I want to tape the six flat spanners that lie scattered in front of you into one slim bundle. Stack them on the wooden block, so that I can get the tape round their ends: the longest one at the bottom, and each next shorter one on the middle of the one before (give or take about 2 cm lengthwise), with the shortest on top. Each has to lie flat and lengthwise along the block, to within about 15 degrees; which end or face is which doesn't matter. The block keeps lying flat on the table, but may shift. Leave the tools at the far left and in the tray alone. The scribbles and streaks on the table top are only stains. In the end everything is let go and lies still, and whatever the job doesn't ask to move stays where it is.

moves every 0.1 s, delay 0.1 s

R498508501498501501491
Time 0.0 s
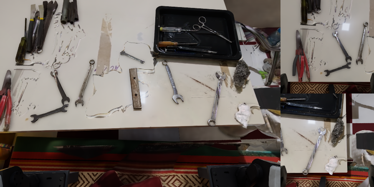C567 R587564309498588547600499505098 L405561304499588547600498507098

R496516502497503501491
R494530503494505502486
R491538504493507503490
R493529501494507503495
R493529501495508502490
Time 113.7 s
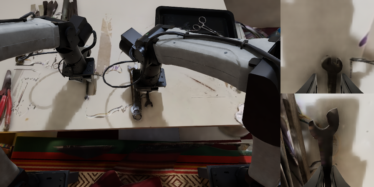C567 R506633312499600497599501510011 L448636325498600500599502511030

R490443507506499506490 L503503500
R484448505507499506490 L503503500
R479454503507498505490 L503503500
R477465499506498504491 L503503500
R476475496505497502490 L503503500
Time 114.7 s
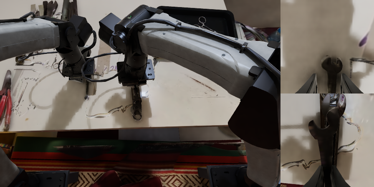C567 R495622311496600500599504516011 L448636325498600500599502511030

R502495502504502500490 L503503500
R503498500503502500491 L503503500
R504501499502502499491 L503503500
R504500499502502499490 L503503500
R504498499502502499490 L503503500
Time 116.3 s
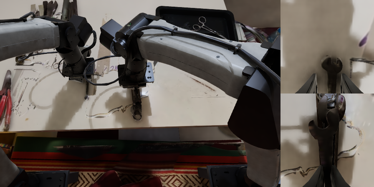C567 R495626312497600502599502514011 L448636325498600500599502511030

R499491501 L503503500
R499491501 L503503500
R499493500 L503503500
R499496500 L503503500
L503503500
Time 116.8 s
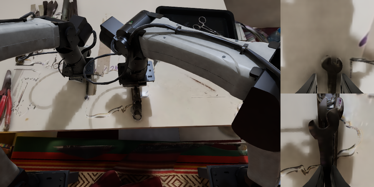C567 R495623312496600504599504514011 L448636325498600500599502511030

L503503500
L503503500
R500503499 L503503500
R501505499499501499491 L503503500
R501508499 L503503500
R501509499499501498491 L503503500
R501511499 L503503500
R501512499 L503503500
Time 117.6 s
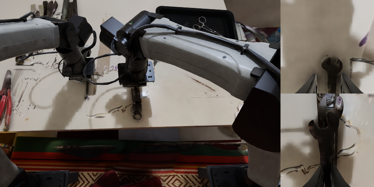C567 R495624312496600504599503514011 L448636325498600500599502511030

R501513500498500498491 L503503500
R501512500498500498491 L503503500
R501512500498500498491 L503503500
R501512500498500498491 L503503500
R501512500498500497491 L503503500
R501512500498500498491 L503503500
R501512500498500498491 L503503500
R501512500498500498491 L503503500
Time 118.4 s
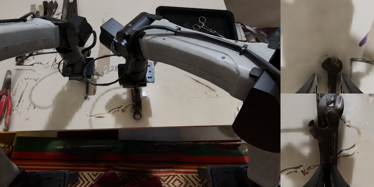C567 R495625312496600503599503514011 L448636325498600500599502511030

R501511500 L503503500
R500507500 L503503500
R500502501 L503503500
L503503500
L503503500
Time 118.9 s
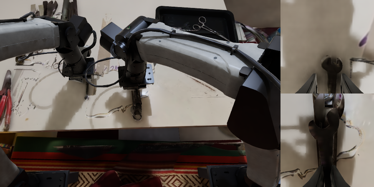C567 R496628311498600502599502514011 L448636325498600500599502511030

L503503500
L503503500
L503503500
L503503500
R500500500500500500537 L503503500499500499471
R499500500500500500537 L503503500499500499471
R499500500500500500524 L500503499499500500490
L500503499499500500490
L500503499499500500490
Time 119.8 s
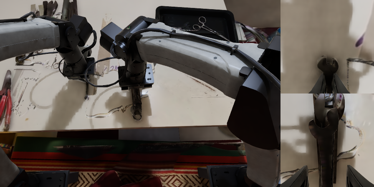C567 R496628311498600502599501514046 L448636325499600500599501511011

L500503499
R500491500501500502500 L500502499
R500481500503500503500 L500503499
R500471500503500503500 L500501500
R500460500503500503500 L500500500
R505453501503500504500 L500490500
R510453502504500505500 L500480500
R522462499503500504500 L507468500
R533471499503500503500 L516458505504500499491
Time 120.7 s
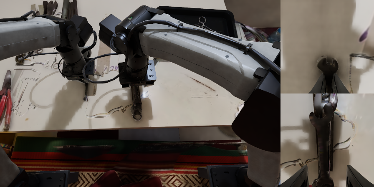C567 R497619311498600502599502514046 L448635323497600494599503511011

R544480496 L527453508507500498491
R547487494501499500500 L534452507507499497491
R540489494 L531456506507497497491
R538489494 L533458506508496497491
R537489495 L536460502506496497491
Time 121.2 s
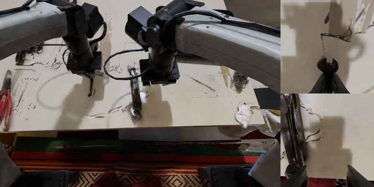C567 R514616309499600502599501512046 L458623323497600495600503508011

R540490494502498500500 L540460501506496497491
R528490496 L530470503505496497491
R529491495 L530477501504495498491
R534492494 L534480499503495498491
R538492494501499500500 L538479499504496497491
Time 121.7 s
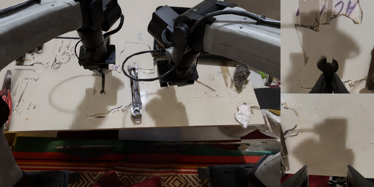C567 R527616308500600501599500513046 L471616322497600497600503509011

R535491496 L542481498505497497491
R532493495502498500500 L542483497504496497491
R526494494 L536485498504496497490
R522493495502498500500 L535486497503495497491
R520493495502498500500 L532485498503495497491
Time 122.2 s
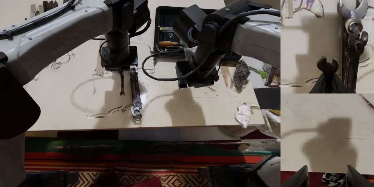C567 R538615307500600501599500512046 L487615320498600498600503508011

R516494496 L525485500504496497491
R511494496 L521490499504496497491
R507495496 L517493499503496497491
R506495496 L514493500503496497491
R506495496 L510495500503497497491
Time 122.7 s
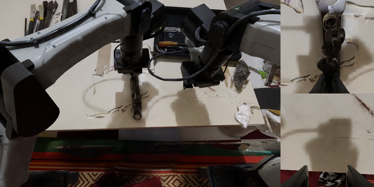C567 R540615307500600501599500514046 L494617319497600497599503510011

R506494497 L507495502504497497491
R505495498 L504496500503498497491
R503497499 L501497497
R502500499 L501496496
L502495497502498498491
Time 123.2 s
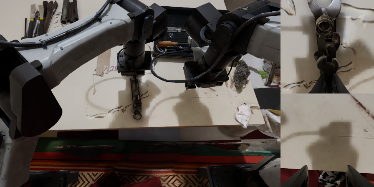C567 R542613307500600503599500514046 L495621320499600499599501511011

L501494497502498498491
L501492497502498498491
L501490498502498498491
L502488498502498498491
L502487498502498498491
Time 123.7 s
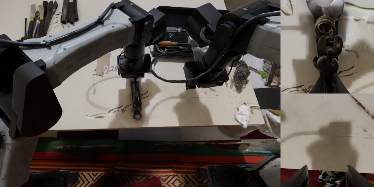C567 R542613307500600503599500514046 L495623320498600499599502511011

L502487498502498498491
L502487498502499498491
L502487498502499498491
L502487498502499498491
L502487498502499498491
L501487499502499498491
L501487500502499498491
L501488500502499498491
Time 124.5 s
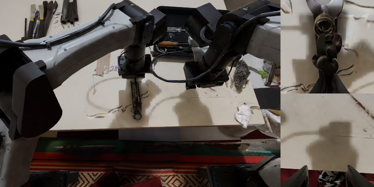C567 R542613307500600503599500514046 L495622319499600499599501512011

L501491500
L500496500
hold
hold
hold
